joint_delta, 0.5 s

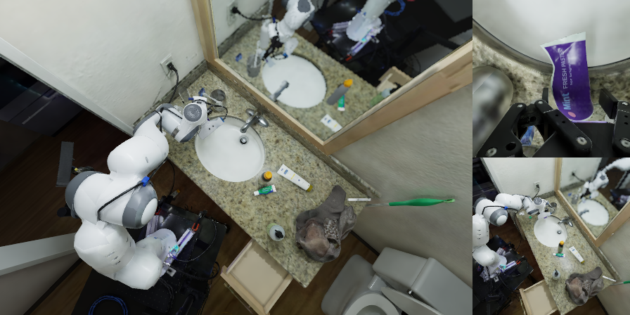R joints 0 30 4 -112 28 159 -80, -44 693 21, -20 32 -93, -55 -82 -16, 70. Camera 293 329 1001, -8 22 -97, 94 34 0

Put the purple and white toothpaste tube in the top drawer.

R502503499505499498498447
